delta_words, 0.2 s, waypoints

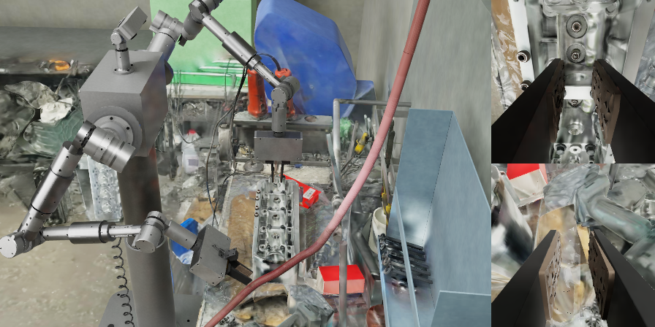R 1 1144 1128, 78 62 -6, -10 2 -99, 19. L 102 1096 1524, 0 100 -1, 100 0 -6, 19. Camera 1301, 0 56 83, 100 0 0

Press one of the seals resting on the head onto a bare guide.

R right 0 open 2 L right 45 up 35 away 127 tipaway 0 close 1
